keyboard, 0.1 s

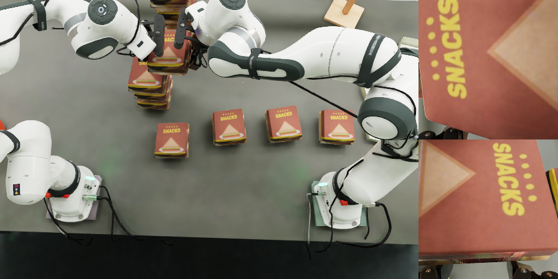R -61 904 620, -33 93 16, 15 -11 98, 64. L -206 905 661, 15 92 36, -4 37 -93, 34. Camera 1242, 0 94 33, 100 0 0

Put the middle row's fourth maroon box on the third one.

R> a11 f1 s1 x1 L> a11 f1 s1 x1
